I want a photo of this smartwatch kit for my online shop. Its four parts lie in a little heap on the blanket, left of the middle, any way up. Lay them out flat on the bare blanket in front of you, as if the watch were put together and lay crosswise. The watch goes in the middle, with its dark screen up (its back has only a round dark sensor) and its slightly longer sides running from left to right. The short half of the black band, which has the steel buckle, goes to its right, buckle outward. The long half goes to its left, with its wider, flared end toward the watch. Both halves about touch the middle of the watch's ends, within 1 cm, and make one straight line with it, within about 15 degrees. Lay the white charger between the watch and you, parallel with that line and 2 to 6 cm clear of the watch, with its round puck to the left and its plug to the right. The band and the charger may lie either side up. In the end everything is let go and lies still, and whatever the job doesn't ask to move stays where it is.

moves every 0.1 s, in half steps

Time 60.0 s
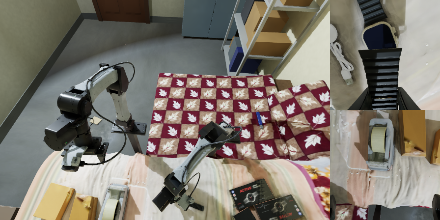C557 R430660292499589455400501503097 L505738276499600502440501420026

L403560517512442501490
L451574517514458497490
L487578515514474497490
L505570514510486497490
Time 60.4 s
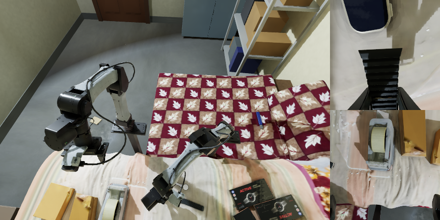C557 R430660292499589455400501503097 L496744277498600503456502410026

L509560511508492499490
L518562516512494495490
L526568520513496493490
L524562520513498493490
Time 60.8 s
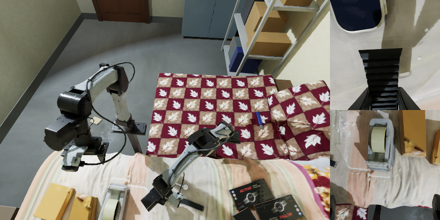C557 R430660292499589455400501503097 L495747276497600502457500410026

L522552520512498495490
L520546520512498495490
L520542520512498495490
L518540520512498495490
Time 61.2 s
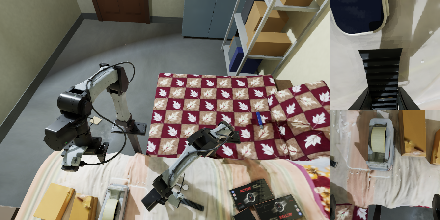C557 R430660292499589455400501503097 L495749276497600503457501410026

L518540520512498495490
L516536517510498495490
L511524511508498497490
L506510501
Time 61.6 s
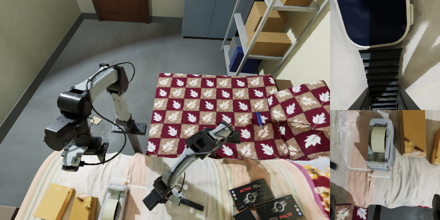C557 R430660292499589455400501503097 L497754279500600507458506410026

L502500498
hold
hold
hold
hold
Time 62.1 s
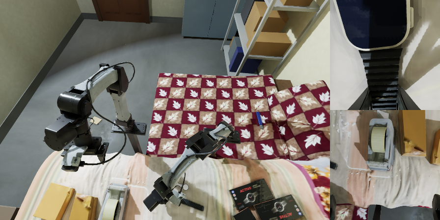C557 R430660292499589455400501503097 L498754279499600508458507409026

L500498500498500500522
L500500500498500500522
L500498500500500500515
hold
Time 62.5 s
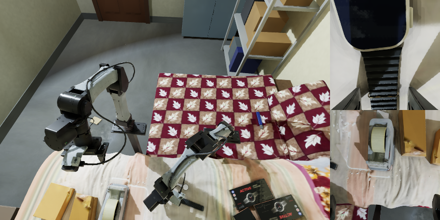C557 R430660292499589455400501503097 L498754279499600507459506409046

hold
L498496498
L489442493493502507500
L483388486489500513500
L503360488489504511500
L519348486487508513500
L545380472485520511511
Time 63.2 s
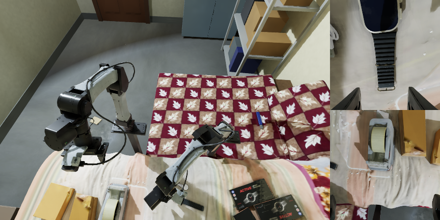C557 R430660292499589455400501503097 L499738278495600504458502409049

L573418463486530505511
L589436459486540501513
L594432457484546502509
L592406453478550504512
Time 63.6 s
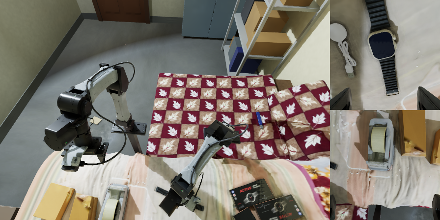C557 R430660292499589455400501503097 L514730272494600502446499416067

L590384449473552507509
L592376451470552505512
L594378453470552503509
L596384455472552501512
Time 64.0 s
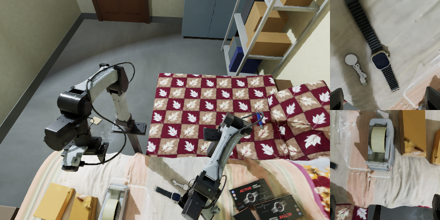C557 R430660292499589455400501503097 L529713265489599493431487429083

L596388455472552501508
L586388454470552501511
L576380451468552503508
L554392461470544503507
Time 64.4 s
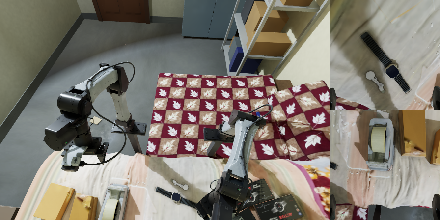C557 R430660292499589455400501503097 L545700258488598486419482445096

L537408470472538505500
L517436484480528504500
L503450492486520503500
L497458494488512503500
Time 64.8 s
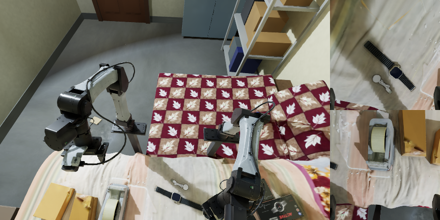C557 R430660292499589455400501503097 L549696256486598483413480455097

L495460494488508503500
L497462494488506503500
L497462494488506503500
L498466496490504503500
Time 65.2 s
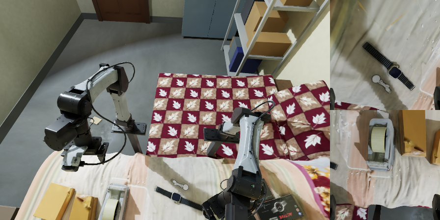C557 R430660292499589455400501503097 L549693256485597481412478458098

L498474496492502503500
L500488498
hold
hold
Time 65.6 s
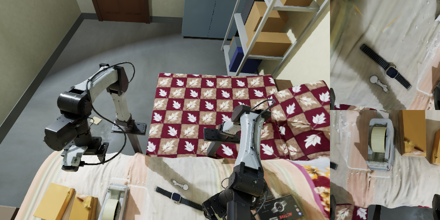C557 R430660292499589455400501503097 L548690255484596478412476459098

hold
hold
hold
hold
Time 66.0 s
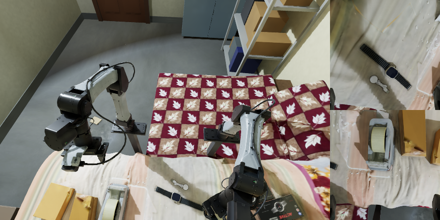C557 R430660292499589455400501503097 L548690255484596478412476459098

hold
hold
hold
hold
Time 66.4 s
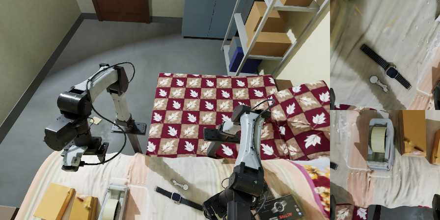C557 R430660292499589455400501503097 L548690255484596478412476459098

hold
hold
hold
hold
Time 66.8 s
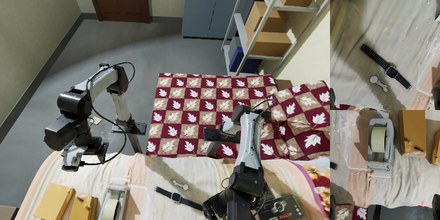C557 R430660292499589455400501503097 L548690255484596478412476459098

done
